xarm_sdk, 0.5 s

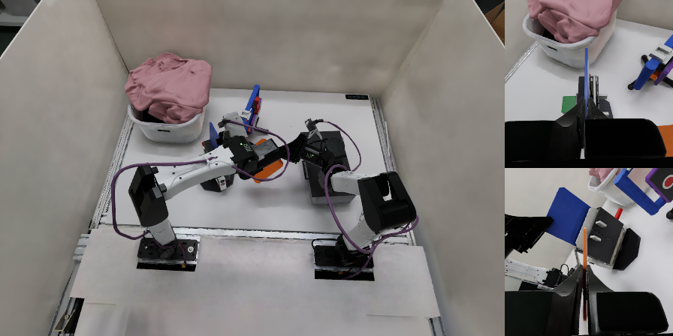R 310 -52 204, 40 91 3, 53 -21 -82, 4. L 294 129 264, 83 50 -25, 48 -87 -11, 4. Camera -200 26 988, 49 0 -87, 4 -100 2
right.set_servo_cartesian([309.8, -51.8, 204.4, -88.0, -34.6, -25.0])
right.set_gripper_position(37)
left.set_servo_cartesian([294.1, 128.7, 264.1, -157.3, -74.0, 7.3])
left.set_gripper_position(39)

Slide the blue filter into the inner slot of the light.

right.set_servo_cartesian([309.8, -51.8, 204.4, -88.0, -34.7, -25.0])
right.set_gripper_position(0)
left.set_servo_cartesian([291.8, 130.2, 260.4, -163.0, -74.3, 12.6])
left.set_gripper_position(0)
